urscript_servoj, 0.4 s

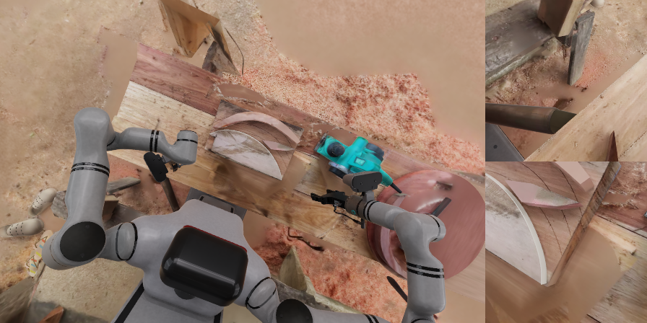R joints 35 44 -132 -86 -65 -77 162, 245 -320 164, -14 26 -95, 47 -83 -30, 62. L joints -47 -94 149 95 108 99 -34, 119 253 38, -37 33 -87, 66 76 1, 64. Camera 313 14 908, -9 -4 -99, 39 -92 0
servoj([0.6145, 0.7699, -2.3124, -1.5008, -1.1295, -1.3362, 2.8212]) # right
rq_move(8) # right
servoj([-0.8232, -1.6346, 2.6086, 1.6522, 1.8916, 1.7280, -0.5945]) # left
rq_move(2) # left

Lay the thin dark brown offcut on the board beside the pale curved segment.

rq_move(7) # right
servoj([-0.8111, -1.6621, 2.6324, 1.6006, 1.9193, 1.6958, -0.5672]) # left
rq_move(1) # left
